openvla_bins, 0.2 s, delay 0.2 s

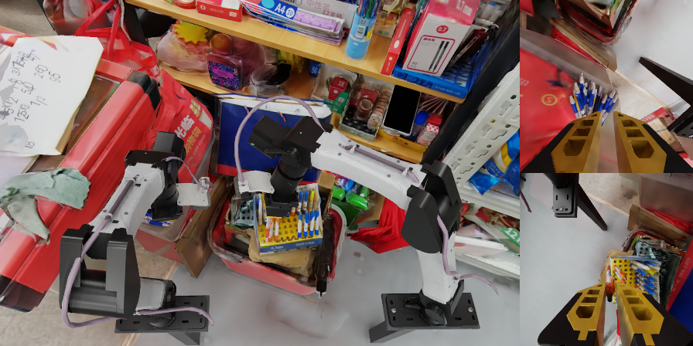R 22 82 884, -31 66 68, -14 -74 66, 11. L -220 88 947, -12 42 90, 18 90 -39, 13. Camera 959, 0 -49 -87

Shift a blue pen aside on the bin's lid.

129 129 129 128 128 128 0 128 128 128 128 129 127 34
